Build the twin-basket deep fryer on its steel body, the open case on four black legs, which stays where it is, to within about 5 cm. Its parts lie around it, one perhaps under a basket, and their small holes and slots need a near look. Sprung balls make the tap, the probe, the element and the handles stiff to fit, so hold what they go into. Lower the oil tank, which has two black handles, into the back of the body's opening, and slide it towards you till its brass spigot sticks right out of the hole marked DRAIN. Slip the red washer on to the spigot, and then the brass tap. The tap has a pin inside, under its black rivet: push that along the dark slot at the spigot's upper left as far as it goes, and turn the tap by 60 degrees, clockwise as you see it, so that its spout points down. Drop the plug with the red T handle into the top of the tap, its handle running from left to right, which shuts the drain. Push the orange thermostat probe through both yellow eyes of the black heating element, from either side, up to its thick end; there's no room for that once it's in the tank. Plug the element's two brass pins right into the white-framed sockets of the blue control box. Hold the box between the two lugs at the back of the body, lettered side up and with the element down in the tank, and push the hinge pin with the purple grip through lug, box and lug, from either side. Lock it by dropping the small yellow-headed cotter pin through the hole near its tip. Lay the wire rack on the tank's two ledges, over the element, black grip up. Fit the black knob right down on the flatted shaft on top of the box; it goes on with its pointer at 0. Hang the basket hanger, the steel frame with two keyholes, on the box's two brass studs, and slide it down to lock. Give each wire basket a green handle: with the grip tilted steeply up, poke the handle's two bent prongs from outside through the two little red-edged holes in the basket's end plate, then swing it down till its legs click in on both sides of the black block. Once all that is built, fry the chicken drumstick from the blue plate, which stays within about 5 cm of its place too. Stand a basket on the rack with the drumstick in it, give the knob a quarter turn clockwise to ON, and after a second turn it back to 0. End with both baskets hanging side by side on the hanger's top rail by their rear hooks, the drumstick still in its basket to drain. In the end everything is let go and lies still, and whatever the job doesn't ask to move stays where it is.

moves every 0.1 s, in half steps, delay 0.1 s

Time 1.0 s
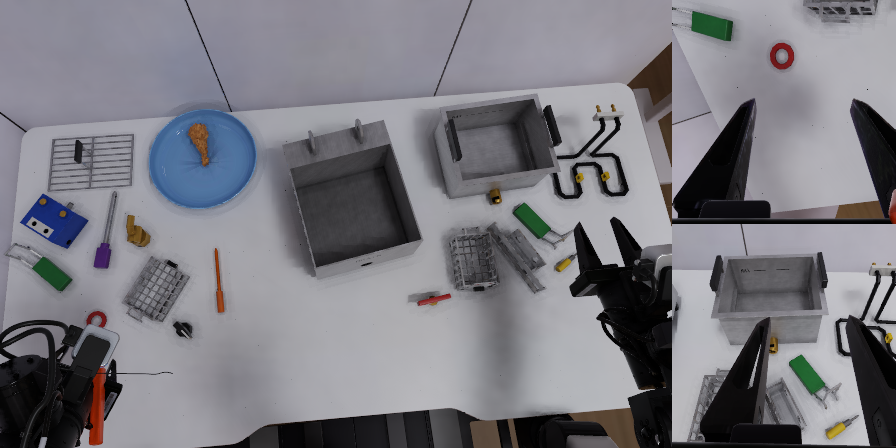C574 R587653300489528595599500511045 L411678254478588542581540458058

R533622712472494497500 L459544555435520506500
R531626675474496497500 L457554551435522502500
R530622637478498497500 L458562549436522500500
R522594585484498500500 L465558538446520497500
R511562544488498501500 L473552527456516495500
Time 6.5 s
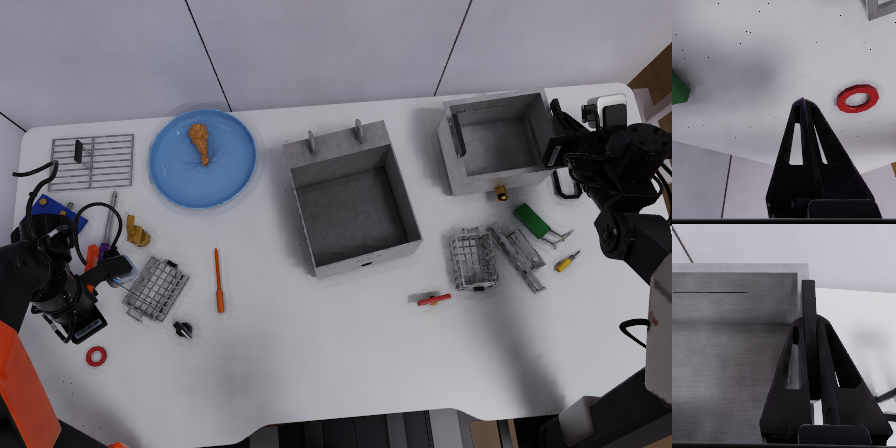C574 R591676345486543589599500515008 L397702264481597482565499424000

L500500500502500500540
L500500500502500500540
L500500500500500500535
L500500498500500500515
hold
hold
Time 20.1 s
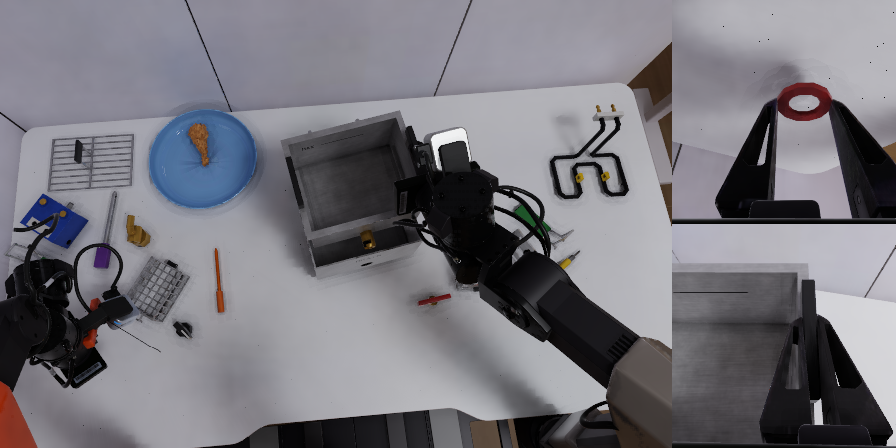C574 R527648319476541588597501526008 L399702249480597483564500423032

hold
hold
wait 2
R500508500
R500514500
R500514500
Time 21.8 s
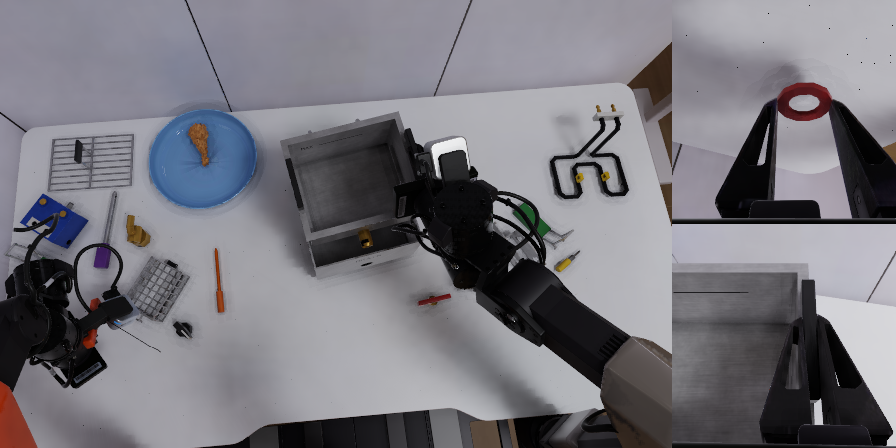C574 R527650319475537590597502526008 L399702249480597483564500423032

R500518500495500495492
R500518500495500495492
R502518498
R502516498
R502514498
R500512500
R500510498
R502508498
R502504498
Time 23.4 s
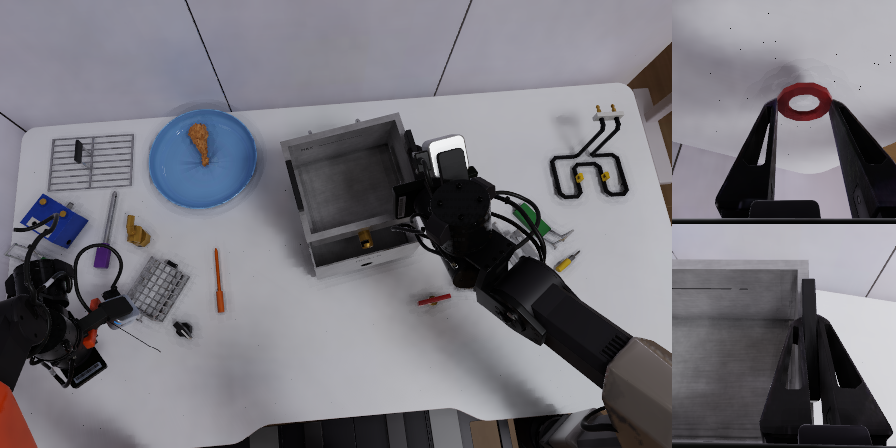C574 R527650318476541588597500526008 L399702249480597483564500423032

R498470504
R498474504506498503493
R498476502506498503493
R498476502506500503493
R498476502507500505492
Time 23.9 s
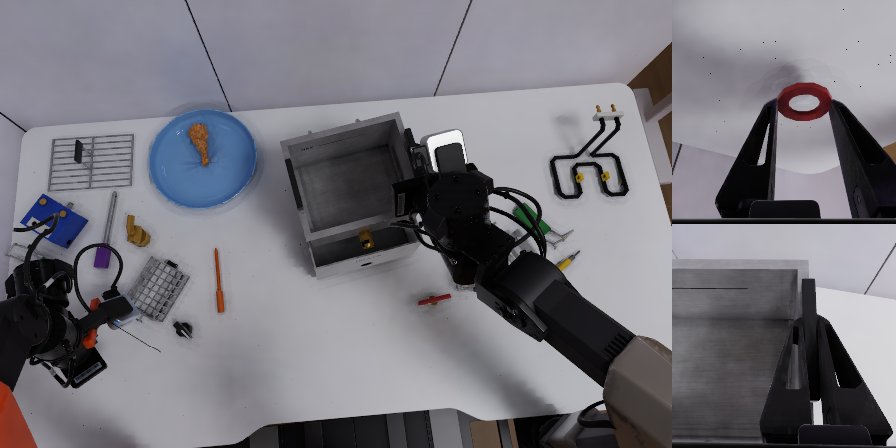C574 R527650319477543587597500526008 L399702249480597483564500423032

R498478502507498505493
R500478502505500505492
R500480500505500505492
R500482500505500505493
R500482502
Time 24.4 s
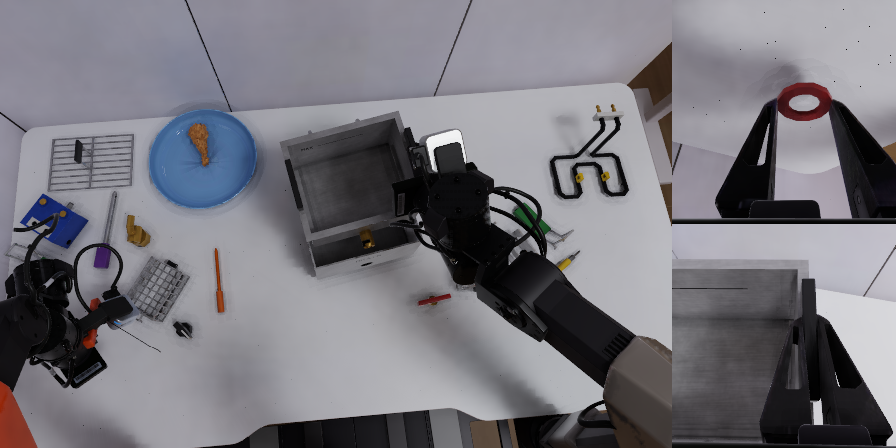C574 R526649319476541588596499526008 L399702249480597483564500423032

R500486502
R500490500
R500494500
hold
hold
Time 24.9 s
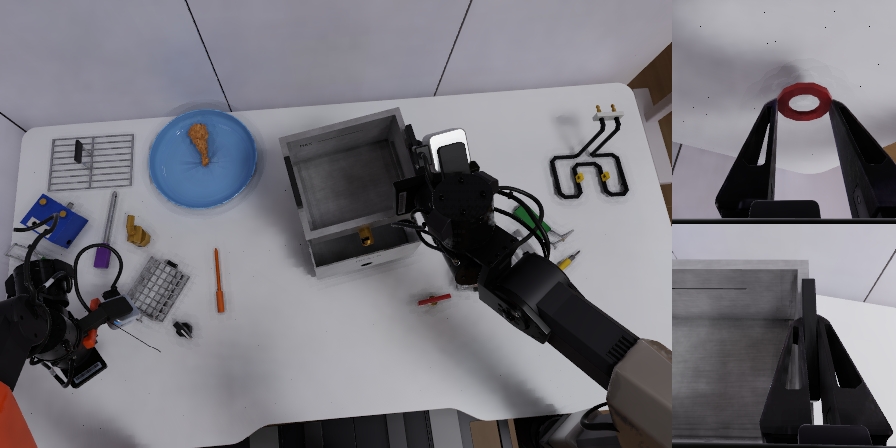C574 R526647319476540589596500526008 L399702249480597483564500423032

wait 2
R502506502498500498492
R504512502497498494492
R506514503497498494492
R504512502497500494492
R502510502
R500508502
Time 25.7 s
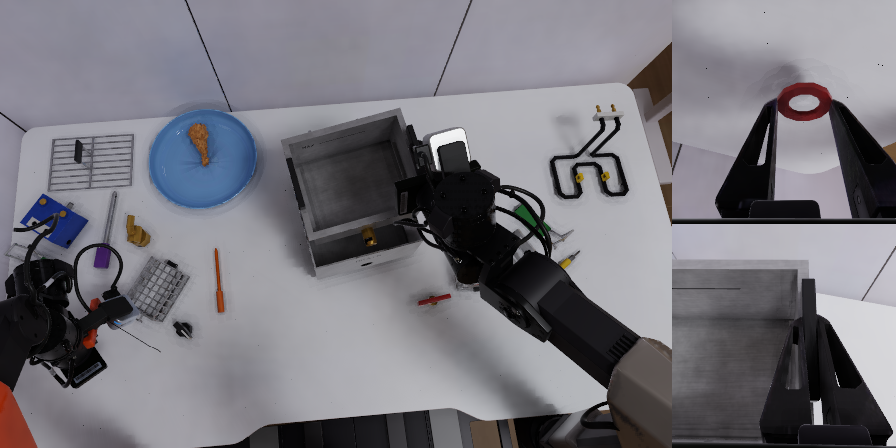C574 R527648319476541588596498527008 L399702249480597483564500423032

R500504500
R500504500
R502504500
hold
hold
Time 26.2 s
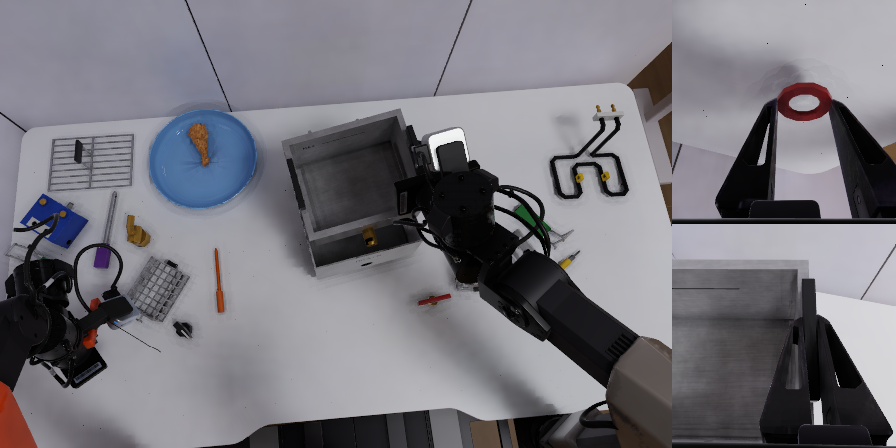C574 R527649319476541588596497527008 L399702249480597483564500423032

hold
hold
R498500498501498504492
R495498493503498506492
R497498494501498506492
R499500496
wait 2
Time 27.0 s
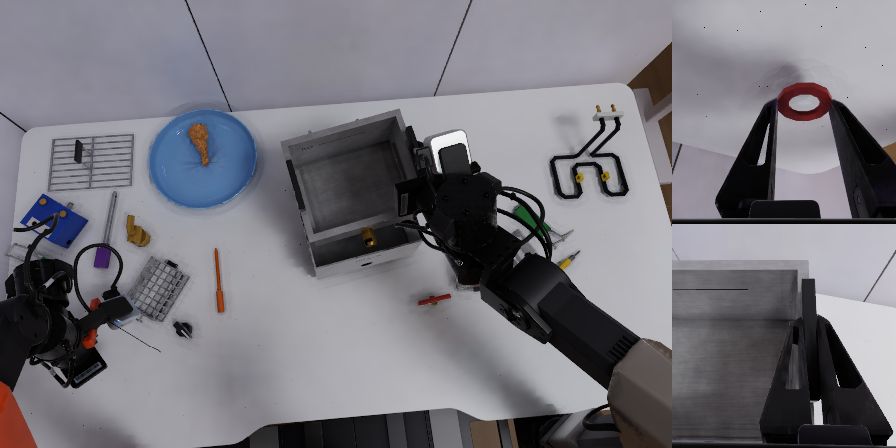C574 R527648319475540588596499528008 L399702249480597483564500423032

hold
hold
hold
hold
R500500496504502502492
R503498492506502503492
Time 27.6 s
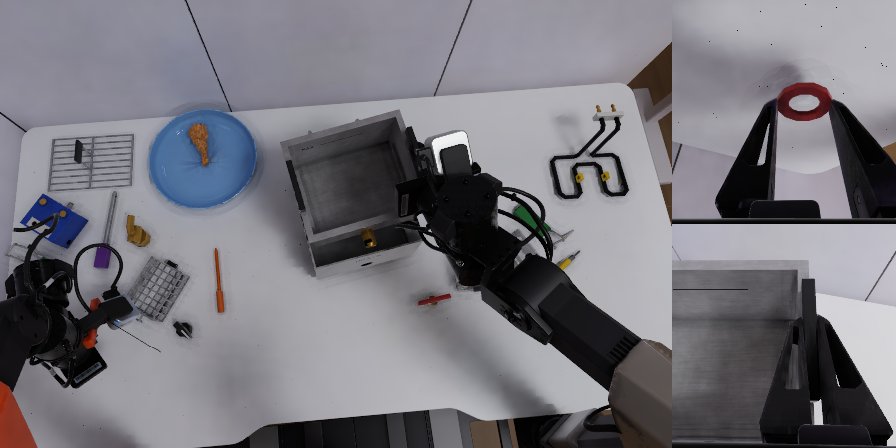C574 R527648318474539589596501528008 L399702249480597483564500423032

R501500492
R500502496
hold
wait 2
R500508500
R500514498
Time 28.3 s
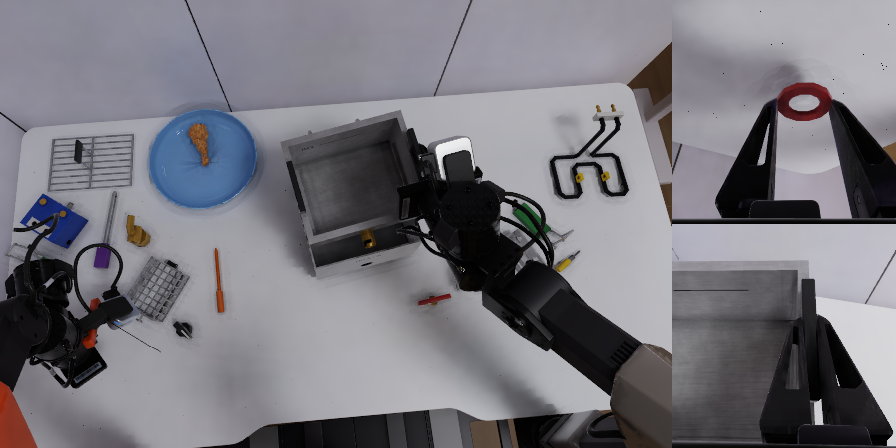C574 R527648317474537589596501527008 L399702249480597483564500423032

R500514500
R500520500
R498526500
R498532500495500495492
R500532500495500495492
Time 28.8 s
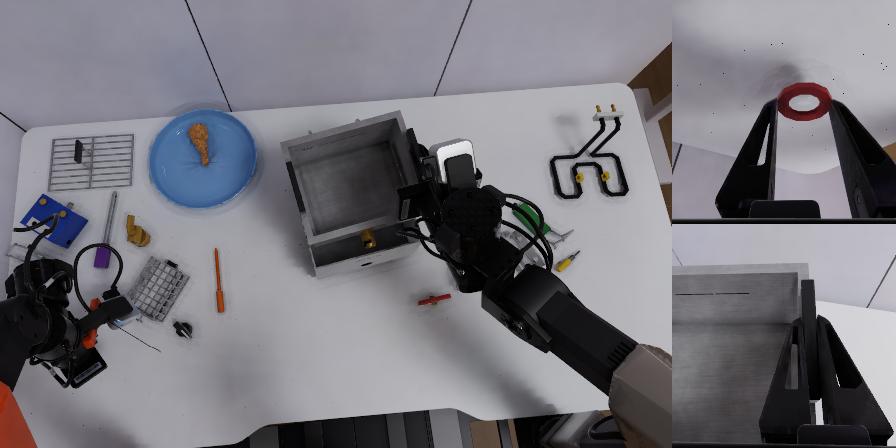C574 R527648318474534590596502527008 L399702249480597483564500423032

R500536500493500493492
R500540500493500493492
R500542500493500493492
R502540498493500493492
R502538498491500491492
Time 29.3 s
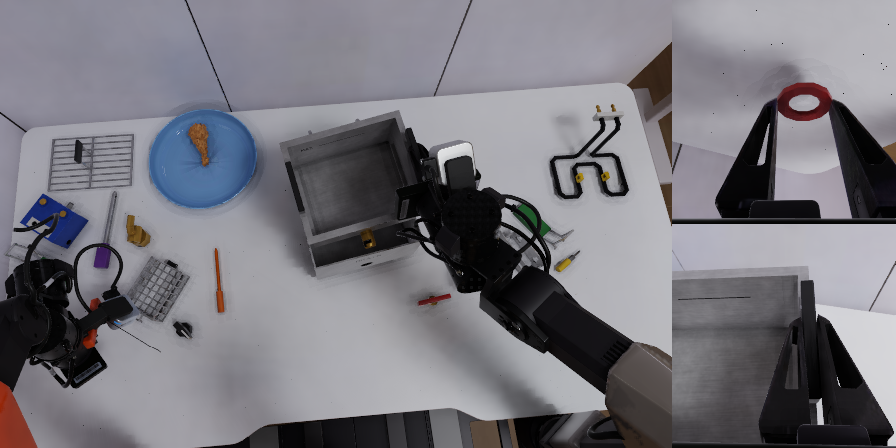C574 R527648318473532591596504527009 L399702249480597483564500423032

R502538498491500491492
R502538498491500491492
R502538498489500491492
R502532496491500493492
R502528496493500493492
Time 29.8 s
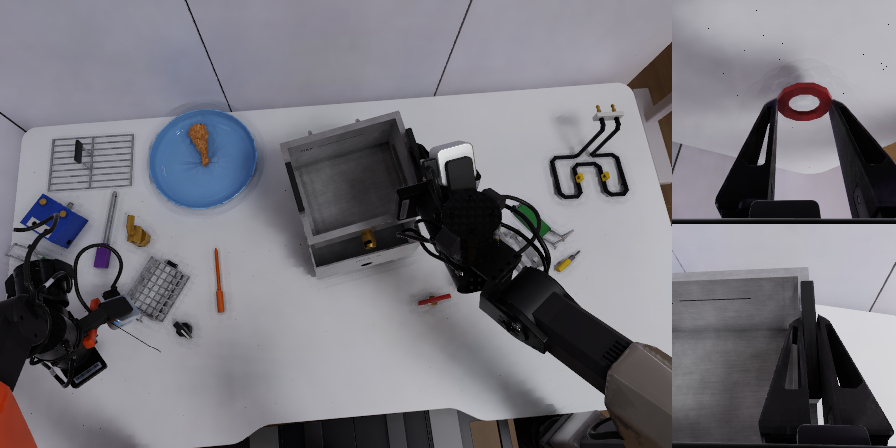C574 R527648318473532591596504527009 L399702249480597483564500423032

R500500500500500500492
R500500500
hold
hold
hold
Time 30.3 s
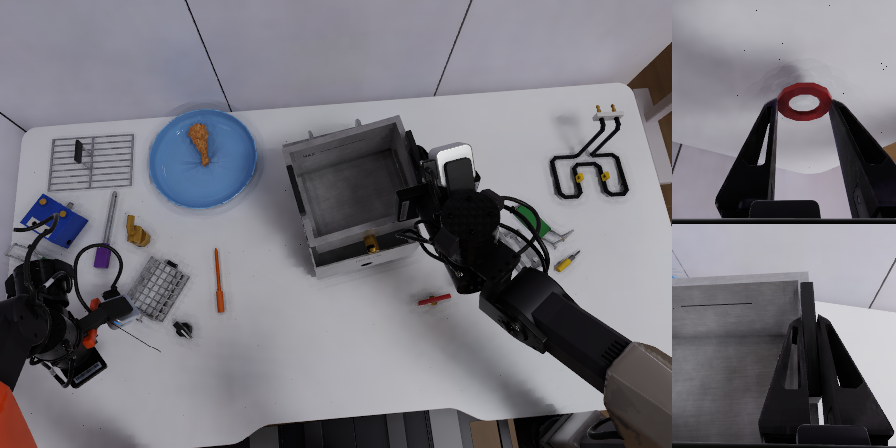C574 R527649318473533591596503527009 L399702249480597483564500423032

hold
R500484500
R500470498
R500460500
R500454502
R498458504505500505492
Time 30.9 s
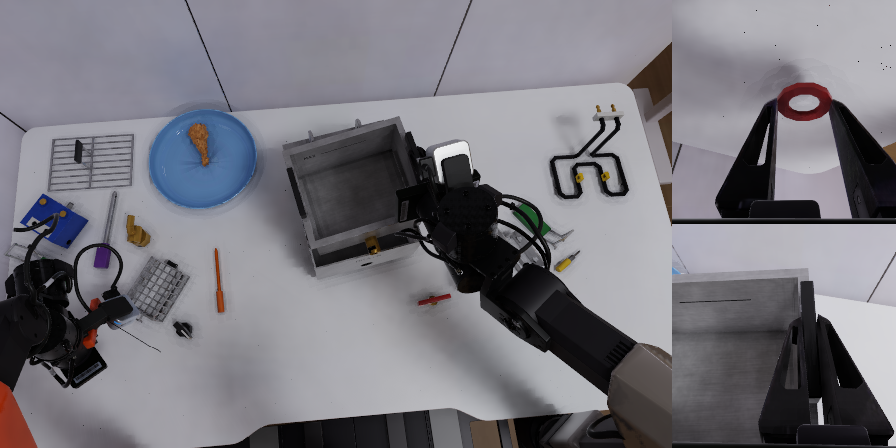C574 R527649317474538589596501527009 L399702249480597483564500423032

R498462504507500507492
R498462504509502509492
R498462504509502509492
R498462504509500509492
R500462504509500509492
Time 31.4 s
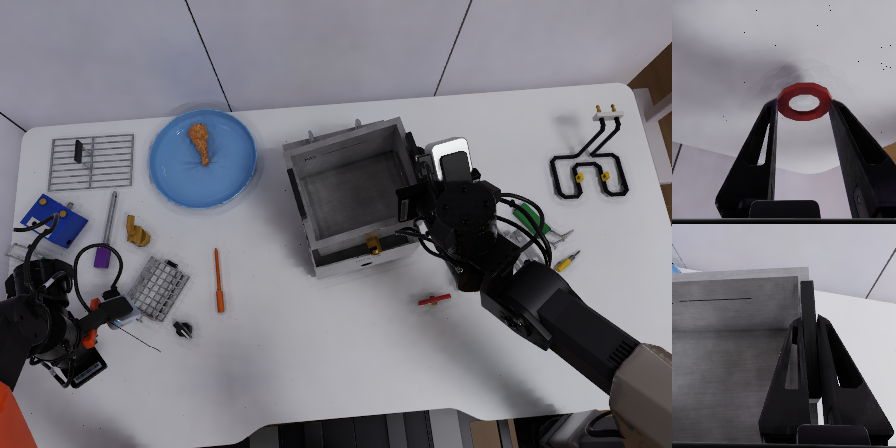C574 R527649317475539588596500527009 L399702249480597483564500423032

R500464504509500507492
R498468502509500507492
R500474502507500505492
R500486500
R500494500
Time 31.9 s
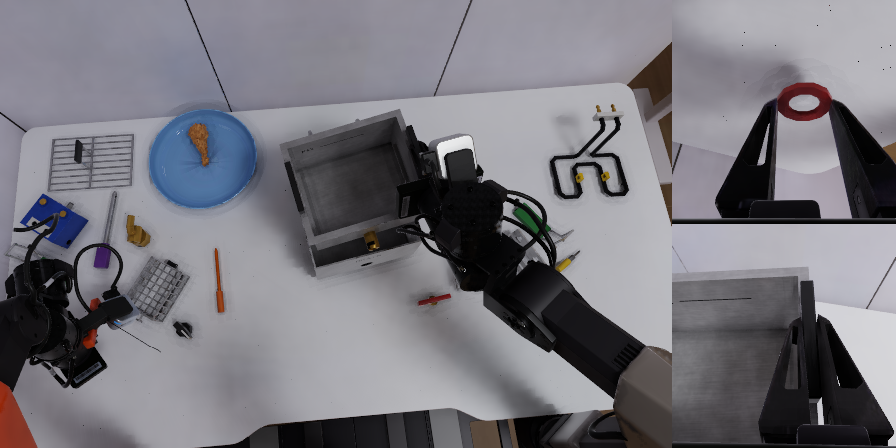C574 R527645317474535590596502527009 L399702249480597483564500423032

hold
hold
R502504500504500499492
R504510500506498497492
R506518499507496495492
R508522499505496493492
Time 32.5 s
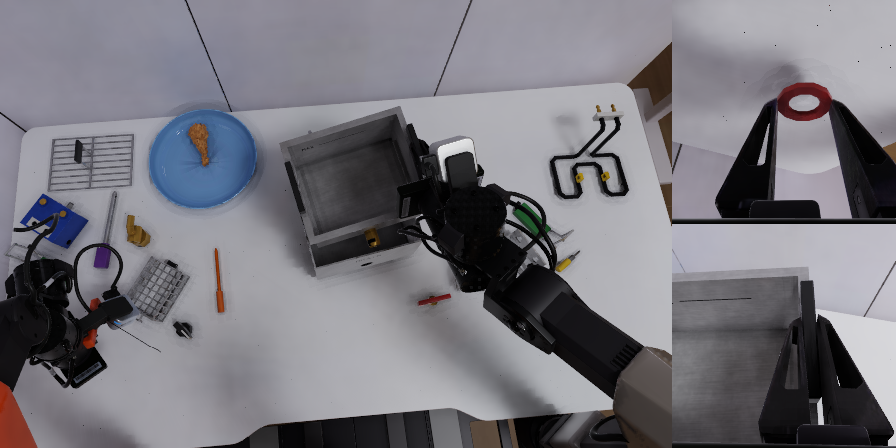C574 R527646318473531591596499529009 L399702249480597483564500423032

R506516499
R504506500
hold
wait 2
R498504504502498498492
R497506506505498495492
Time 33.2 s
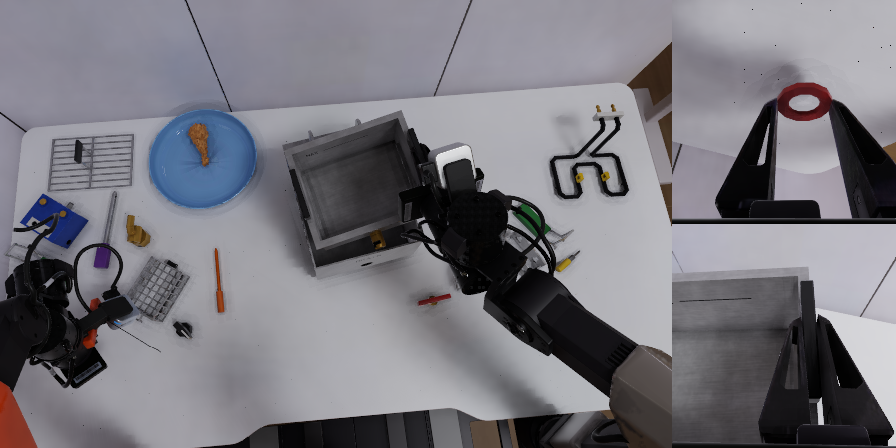C574 R527647318472530591595496530009 L399702249480597483564500423032

R498510504
R500514502
R500512502
R500508502
R500508502
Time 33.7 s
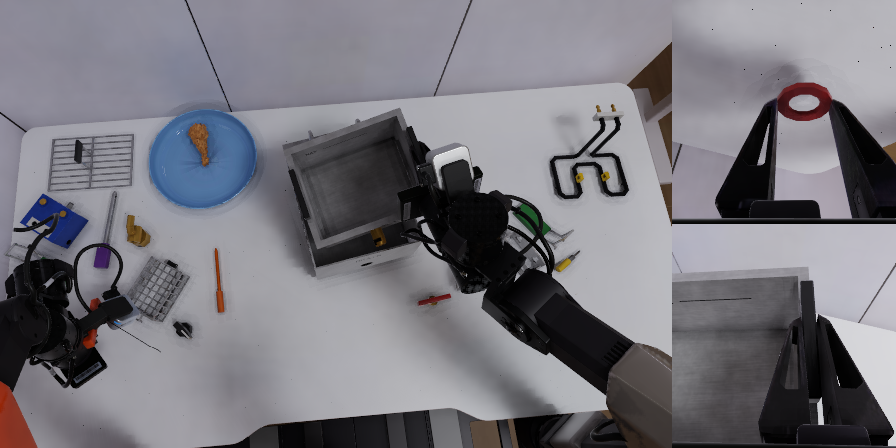C574 R527647318472529592595495531009 L399702249480597483564500423032

R500508502
R500508500
R500508500
R500508500
R500506500
R500506500
R500506500
R500506500
R500506500
R500506500
R500504500
R500504500
R500504500
R500504500
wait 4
R502498498504498499492
R502494496508496499492
R504494497506498501492
R506496497
R504496499
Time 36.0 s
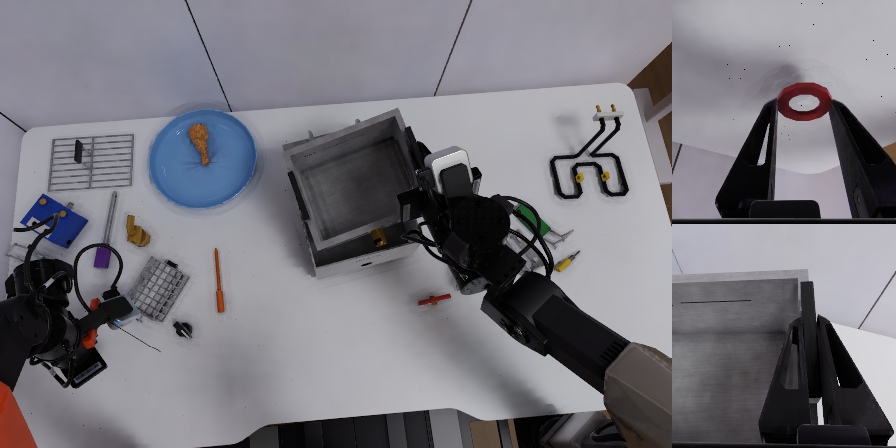C574 R527647318471526592594493532009 L399702249480597483564500423032

R504496499
R504496499
R504496499
R504496500
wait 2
R500504500
R498510502
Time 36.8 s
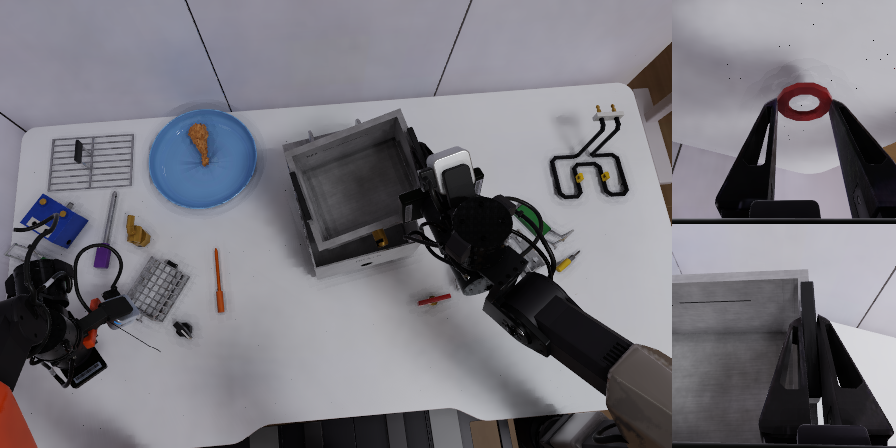C574 R527647318471526592594493532009 L399702249480597483564500423032

R498516502
R498516502
R498520502
R496524501
R496526501
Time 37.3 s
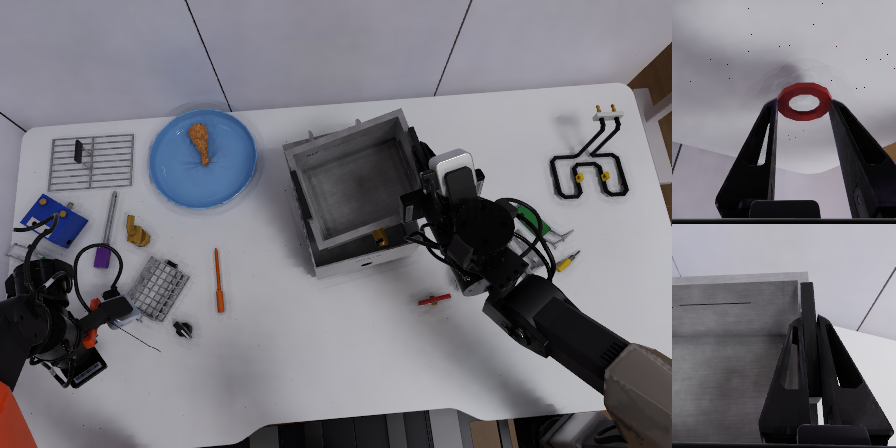C574 R528647318471523593595494531009 L399702249480597483564500423032

R496528500
R496532500495498495492
R496534500495498495492
R496530500495500495492
R496528500495500495492
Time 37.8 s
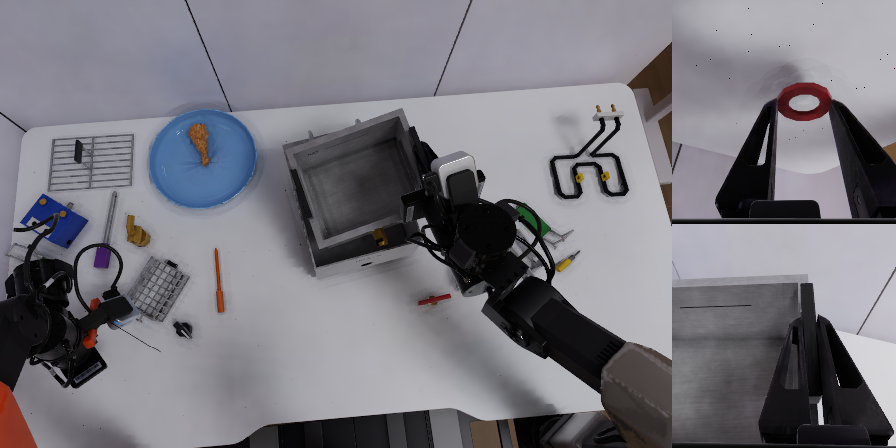C574 R528647318471521593595495531009 L399702249480597483564500423032

R496530500493498495492
R496530498493498495492
R496528498493498495492
R500500500500500500492
R500500500
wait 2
R500488500
R500472500
R500464498
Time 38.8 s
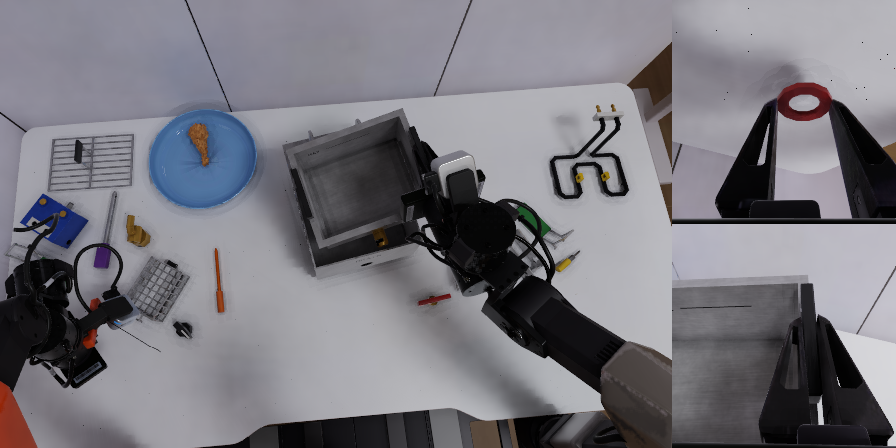C574 R528648318471524593595494531009 L399702249480597483564500423032

R498458500
R498458500505500505492
R498458500509498507492
R498460500509498509492
R498460500509498509492
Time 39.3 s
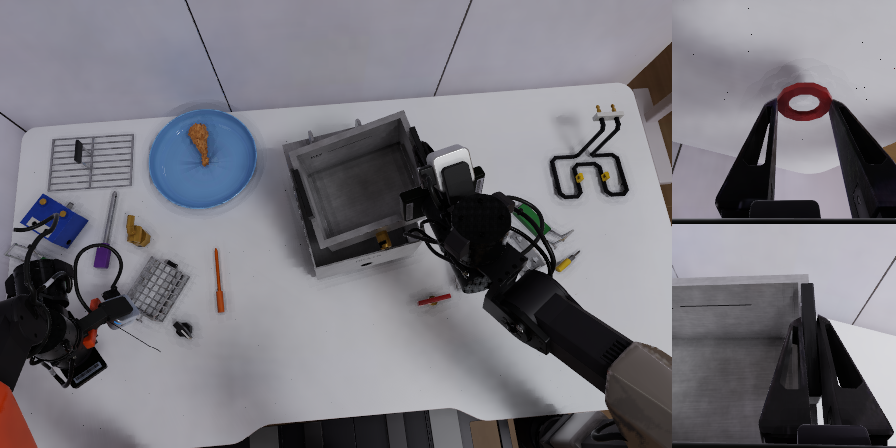C574 R528648319472528592595491531009 L399702249480597483564500423032

R498460498509500509492
R498460498509500509492
R500462500509500509492
R498468500507500507492
R498480500505500505492
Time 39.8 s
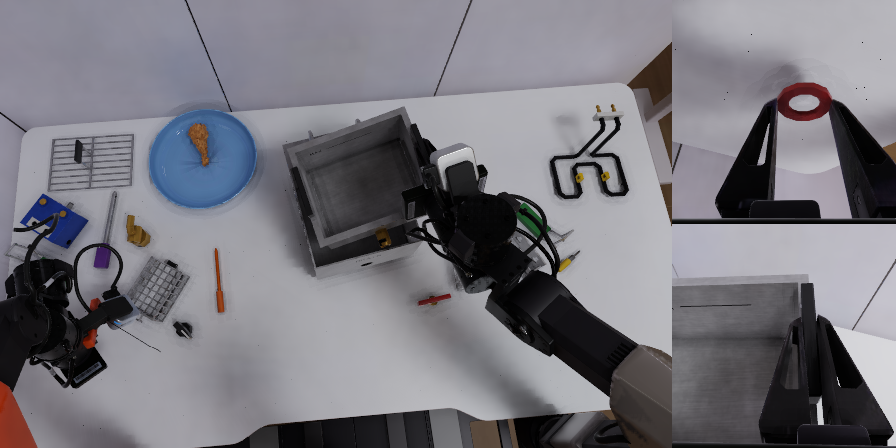C574 R528644319472525593595493531009 L399702249480597483564500423032

R500492500
hold
hold
hold
hold
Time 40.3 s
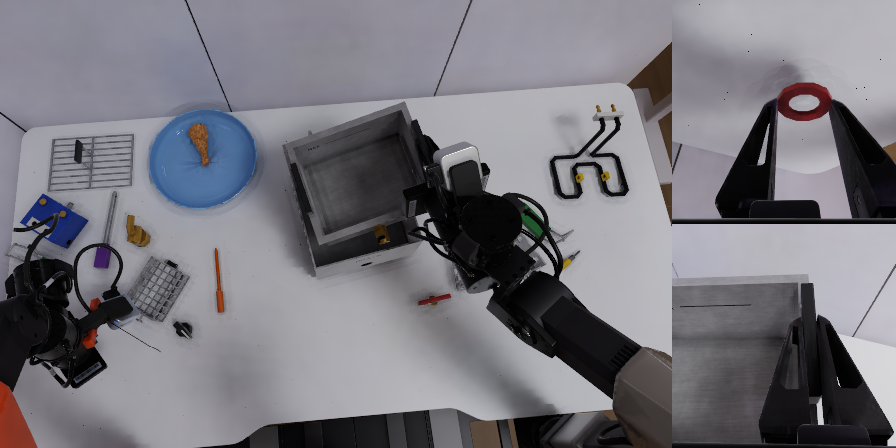C574 R528643319471523593595494531009 L399702249480597483564500423032

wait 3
R494506499495502505492
R490512501489504509492
R490512501491502505492
R492514501492502503492
R494516501489504507492
R494516501491504507492
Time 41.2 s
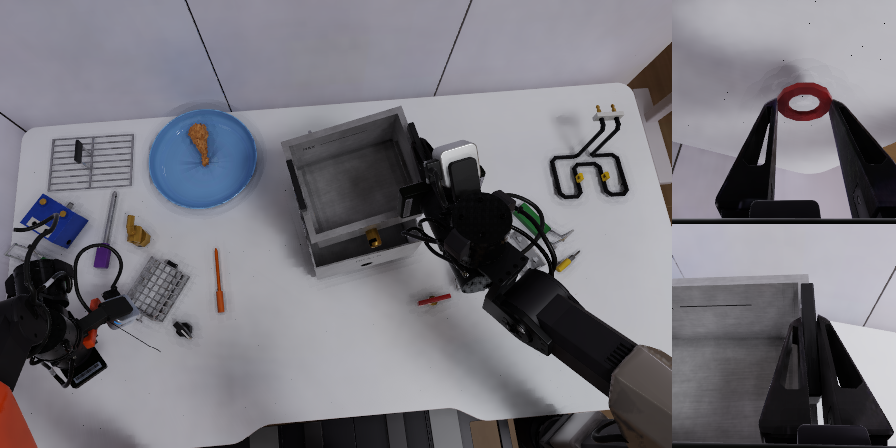C574 R527645318472528592596503528009 L399702249480597483564500423032

R494518501493504505492
R496516501494502501492
R496512501
R498506500
hold
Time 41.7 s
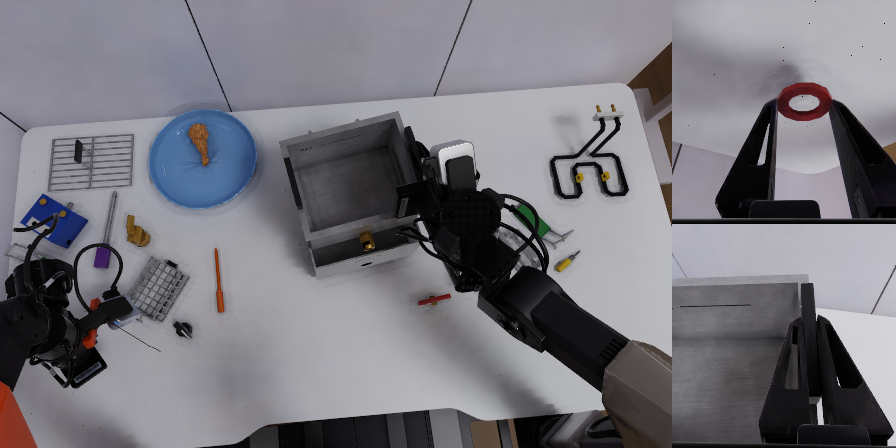C574 R526648319473530591596505526009 L399702249480597483564500423032

hold
R500508500
R502514502
R502516502
R502516502
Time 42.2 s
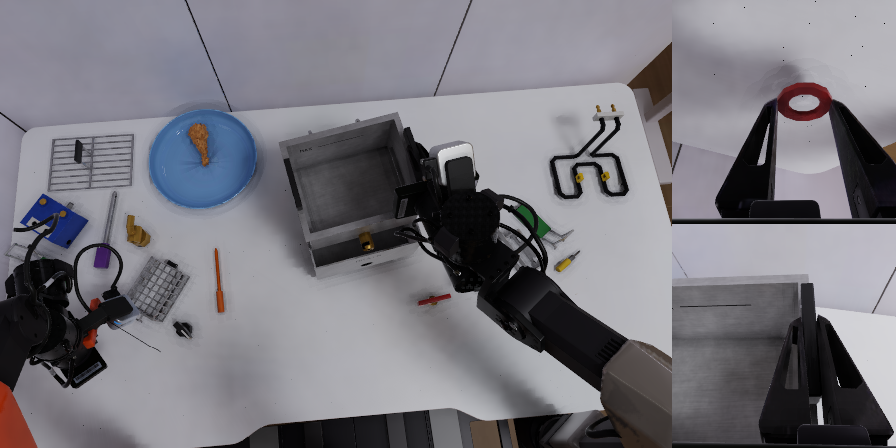C574 R526649318473531591596506527009 L399702249480597483564500423032

R502518502
R502514500
R502518500
R502524500
R502524500
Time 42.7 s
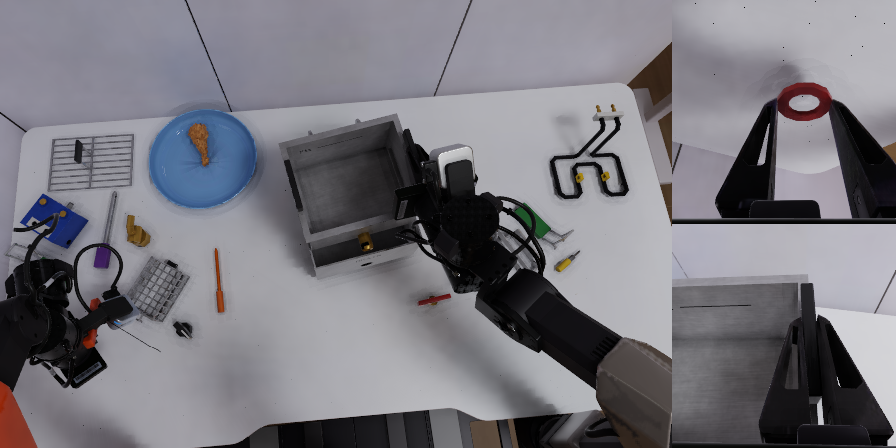C574 R526650319473529592596507526009 L399702249480597483564500423032

R500520500
R500514500
R500506500
R500504500
R500504500
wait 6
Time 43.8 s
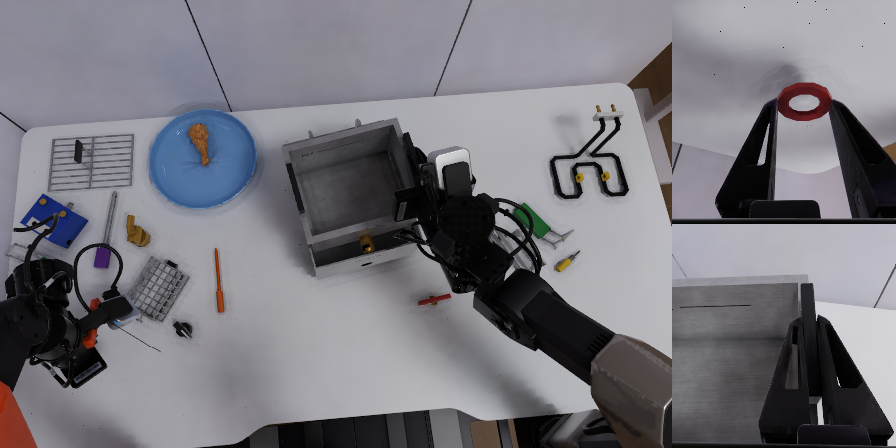C574 R526653319473531591596506526009 L399702249480597483564500423032

R498516498
R497532496
R496544498
R496548498
R498544498
R498540498
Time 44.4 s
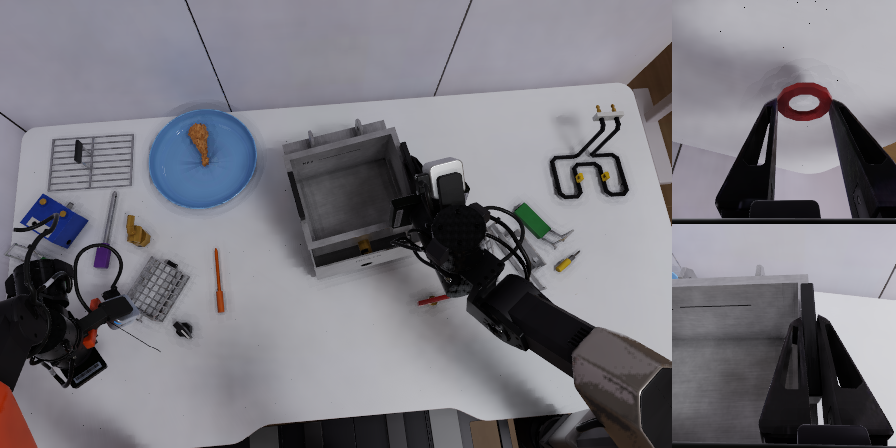C574 R526662318473531591596506526009 L399702249480597483564500423032

R498532500
R498520500
R498518498
R498520498
R498522498
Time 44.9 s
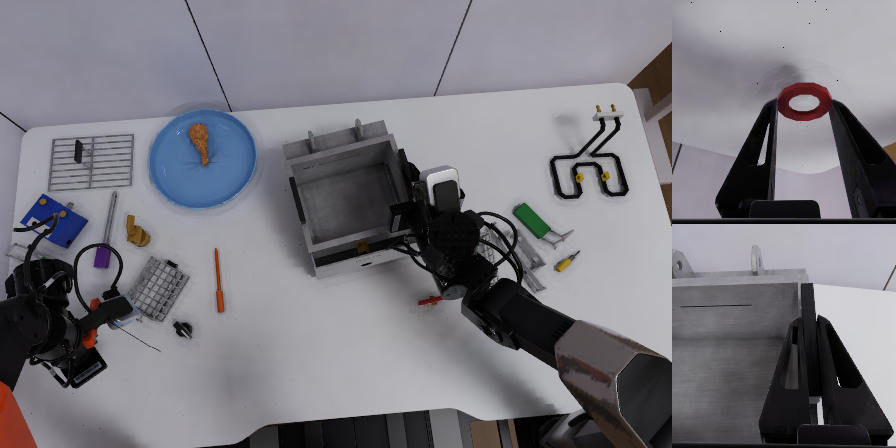C574 R526666318473529592596506526009 L399702249480597483564500423032

R498524498
R498524498
R498522498
R498516498
R498510498
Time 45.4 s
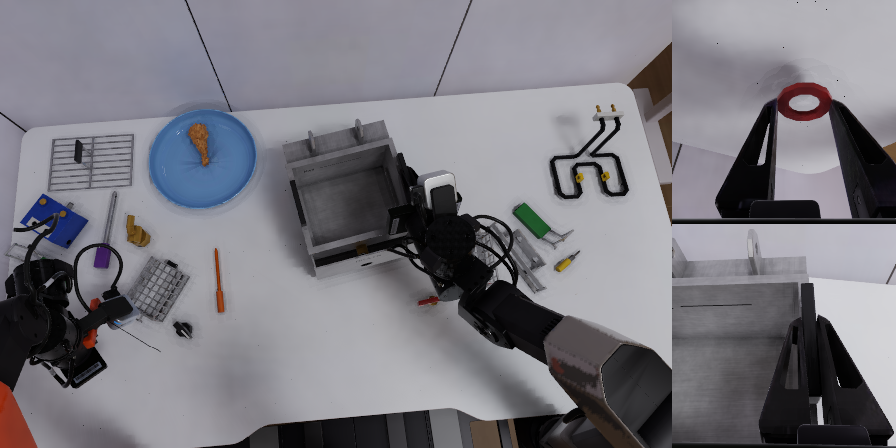C574 R526669318474530592596506526009 L399702249480597483564500423032

R498506498
R500506498
R500506498
R498504498
R498504498
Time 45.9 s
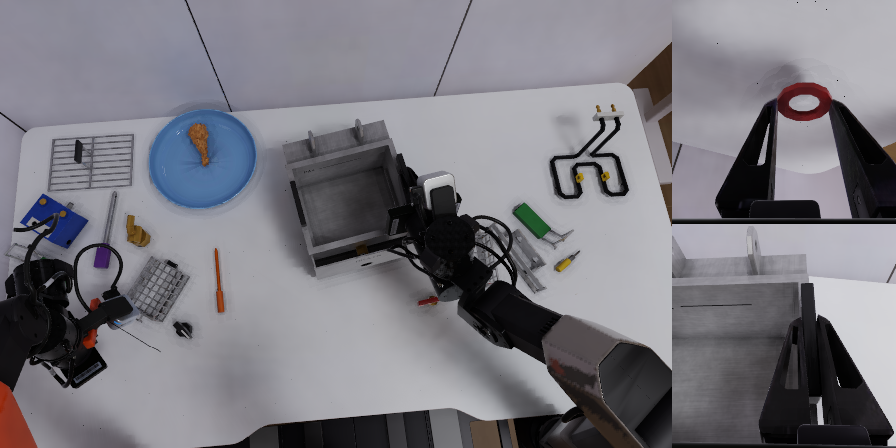C574 R526670318473530592596506526009 L399702249480597483564500423032

R500504498
R500504498
R500512500
R504518500
R504524500
R504524500
R505516491
R506514481
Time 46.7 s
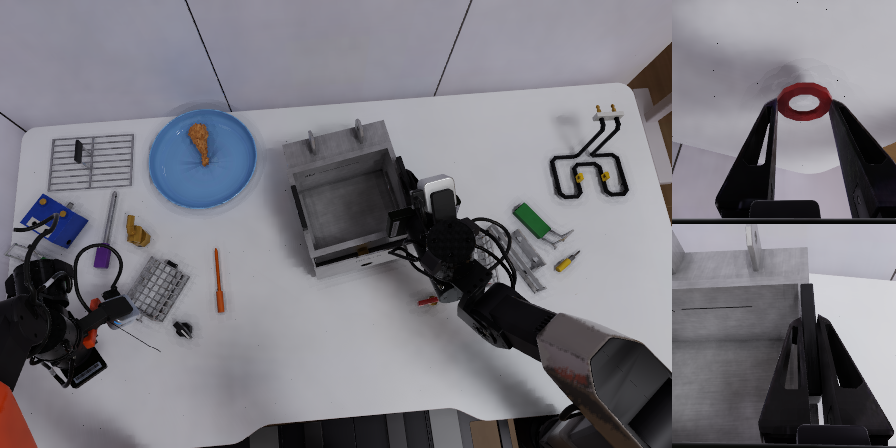C574 R526672318472528592596507527009 L399702249480597483564500423032

R507512473
R509512473
R507514473
R509514473
R506514481
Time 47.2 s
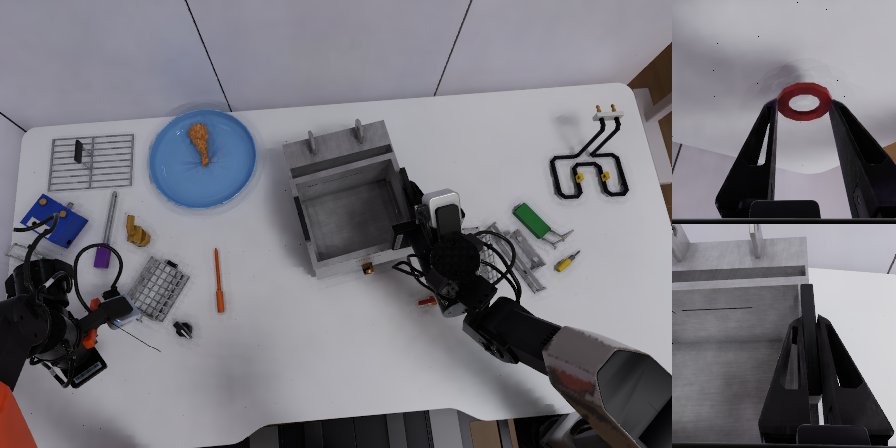C574 R528671312473528592596507526009 L399702249480597483564500423032

R503514490
R501516492
R501516492
R501516492
R501516492
R499516492
R501516492
R501516492
R501516492
R499526492 L557498493523486493490
R499534492495500495492 L614496488546470485490
R501542492495500495492 L644488475557470483490
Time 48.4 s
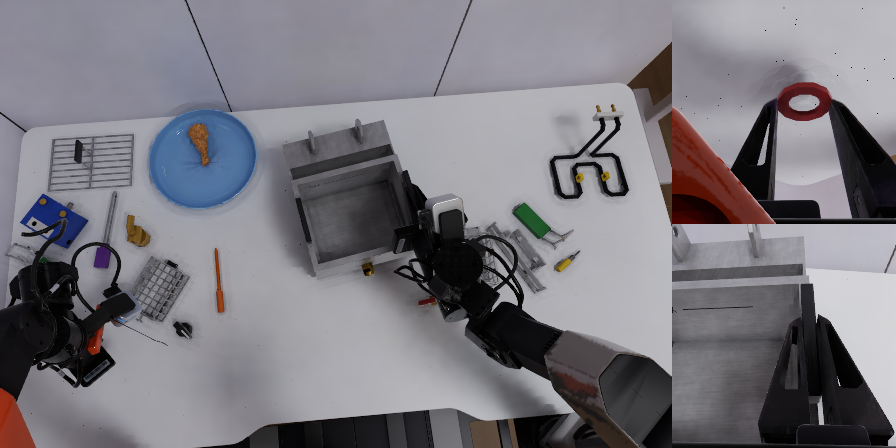C574 R528671312473526593596508526009 L409702249486599496575508434032

R499548492493498495492 L642490475557472483490
R501544492491498493492 L644492479556476485490
R501540492491498493491 L645492485556478487490
R501540492491498491491 L655492501554480484490
R501540492489498491491 L670492511557478483490
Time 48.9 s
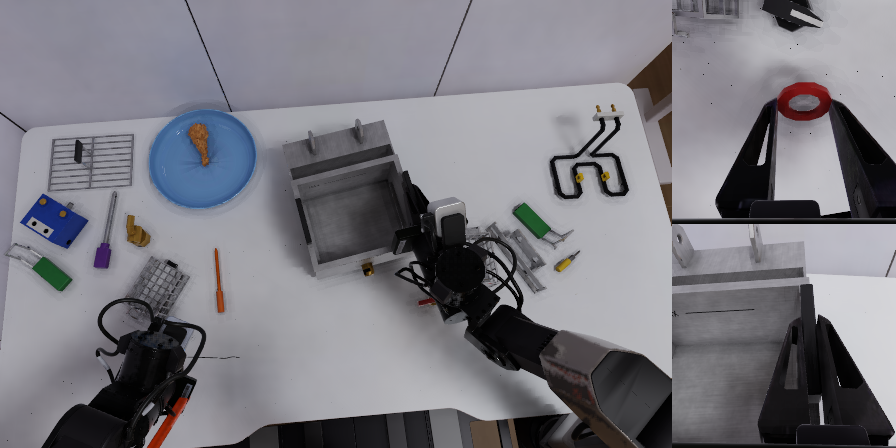C574 R528671312473523593596510526009 L439699248490592537592522469032

R501540492489498491491 L682494528555478481490
R501540492489498491491 L689498539553480482490
R501538494491498491491 L679500548544486487490
R501538492491498491491 L655502553535486492490
R501538492491498491491 L638500559535480492490
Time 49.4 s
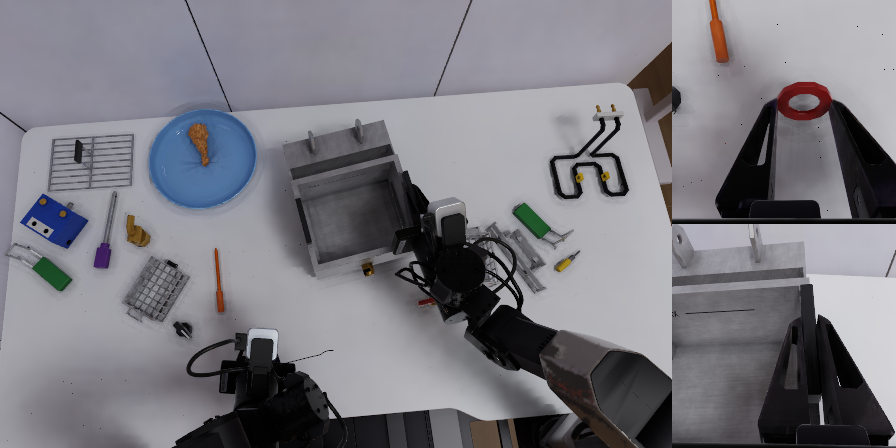C574 R528671312473523593596510526009 L476697259488571570599517500032

R501538494491498491491 L638498559535480490490
R501538492489498491491 L638500557533480490490
R501538492489498491491 L638500559533480490490
R501538492489498491491 L617502551529484491490
R501538492491498491491 L594504538523486493490
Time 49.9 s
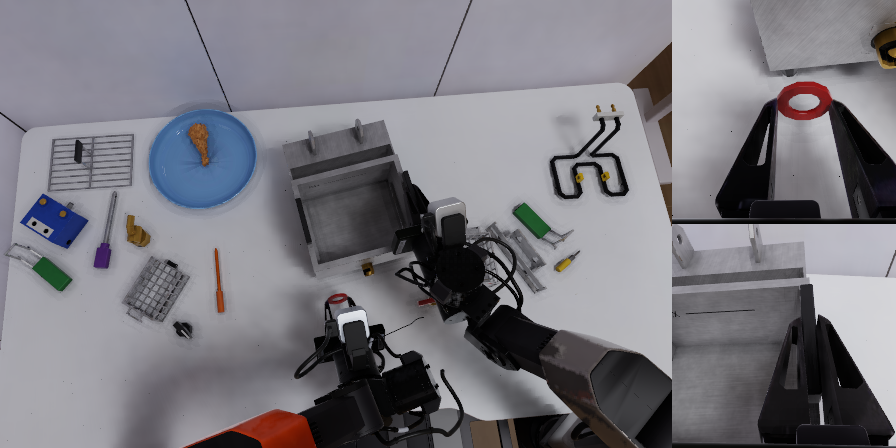C574 R528671312473523593596510526009 L507696274478548585597505522032

R501538492491498491491 L560502523515492496490
R501538492491498491491 L533500510506498499490
R501538492489498491491 L510498501
R501538492489498491491 L504496499
R501538492489498491491 L502498498
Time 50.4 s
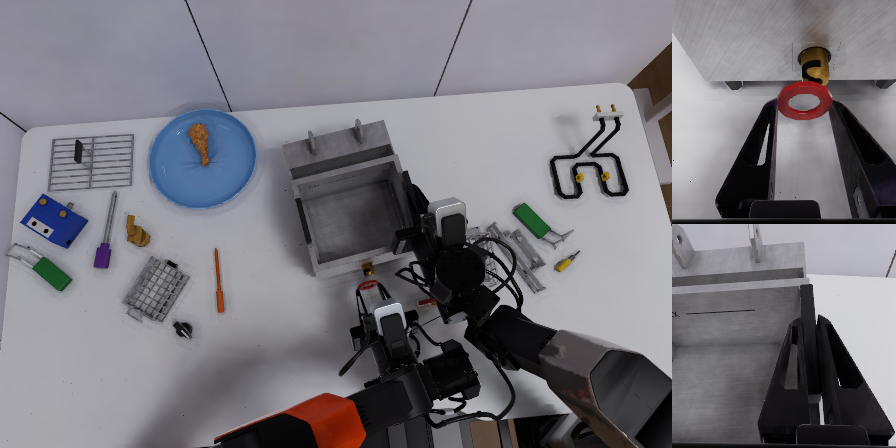C574 R528671312473523593596510526009 L514696278475543587596502527032

R501538492491498491491 L502498498
R501538492491498491491 L502498498
R501538492491498491491 L502498498
R501538492489498491491
R501538492489498491491
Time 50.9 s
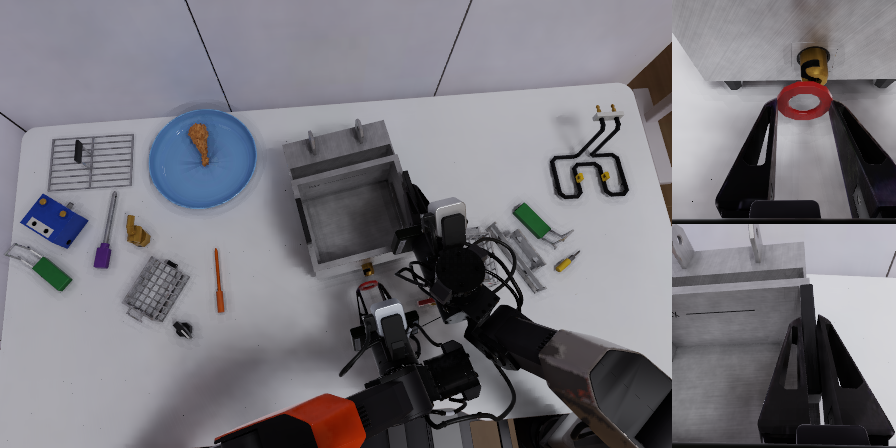C574 R528671312473523593596510526009 L514696277475543587596502526032

R501538492489498491491
R500530496491498491517
R500522498491498491517
R502518500493500493513
R505506505
R505510505485502490500
